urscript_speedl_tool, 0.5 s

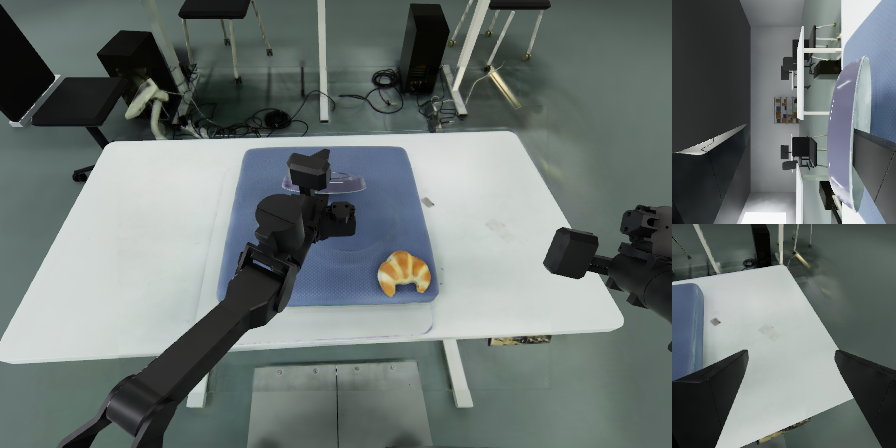R 399 404 241, 21 61 76, 96 0 -26, 80. L -15 410 401, 31 -1 95, 1 100 1, 82. Camera 617, 1 82 57, 100 -1 0

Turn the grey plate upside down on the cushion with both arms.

speedl(in_tool([0.000, 0.000, 0.000, 0.00, 0.00, 0.00]), a=5) # right
rq_move(18) # right
speedl(in_tool([0.013, 0.068, -0.029, -0.73, 0.00, -0.33]), a=5) # left
rq_move(0) # left
